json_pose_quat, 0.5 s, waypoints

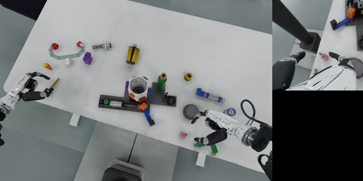R 346 -175 129, -48 54 -69, 87 35 -34, 51, tips 0 93 197, -1 172 206, -11 117 143, -31 122 144, -48 129 144. L 320 367 111, 61 -64 -47, 70 71 -7, 39, tips 26 97 198, 28 165 208, 31 119 145, 50 121 142, 66 128 140. Camera 241 -21 760, 25 12 -96, 36 -93 -2
{"right": {"position": [0.346, -0.175, 0.129], "rotation": [0.389, -0.566, -0.723, -0.072], "gripper": 0.051, "thumb": [0.000, 0.093, 0.197], "index": [-0.001, 0.172, 0.206], "middle": [-0.011, 0.117, 0.143], "ring": [-0.031, 0.122, 0.144], "little": [-0.048, 0.129, 0.144]}, "left": {"position": [0.320, 0.367, 0.111], "rotation": [0.465, 0.310, 0.799, -0.222], "gripper": 0.039, "thumb": [0.026, 0.097, 0.198], "index": [0.028, 0.165, 0.208], "middle": [0.031, 0.119, 0.145], "ring": [0.050, 0.121, 0.142], "little": [0.066, 0.128, 0.140]}}

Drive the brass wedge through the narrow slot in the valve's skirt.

{"right": {"rotation": [0.390, -0.566, -0.723, -0.071], "gripper": 0.055, "thumb": [0.000, 0.095, 0.197], "index": [-0.001, 0.171, 0.206]}, "left": {"position": [0.260, 0.431, 0.031], "rotation": [0.437, 0.163, 0.880, -0.091], "gripper": 0.037, "ring": [0.049, 0.121, 0.142]}}
